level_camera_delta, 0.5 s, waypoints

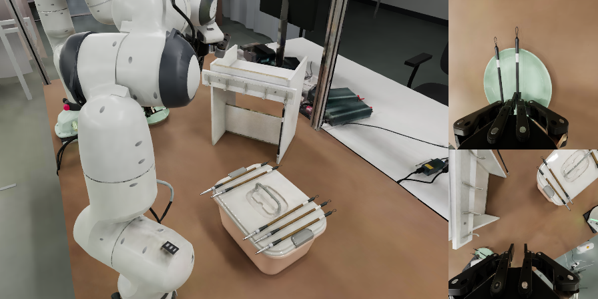R -101 481 962, -13 99 3, -15 1 -99, 28. L -386 837 1355, -17 94 30, 60 34 -72, 6. Camera 878, 0 62 79, 100 1 0

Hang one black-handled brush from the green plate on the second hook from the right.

R500500499500500500501 L579400361520542486494
